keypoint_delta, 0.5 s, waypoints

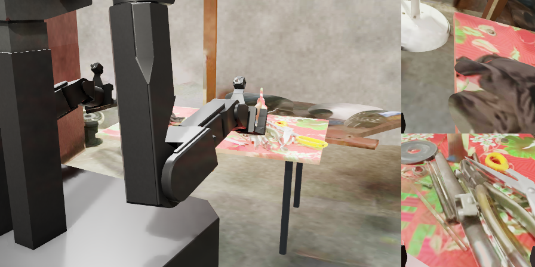R 122 306 1127, 37 41 83, 92 -4 -39, 97. L -263 300 1350, 48 39 78, 87 -29 -40, 99. Camera 361, 0 28 96, 100 -1 0

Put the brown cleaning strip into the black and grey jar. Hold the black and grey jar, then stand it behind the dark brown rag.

R524487499442529467429504553 L513469499524507450548492497
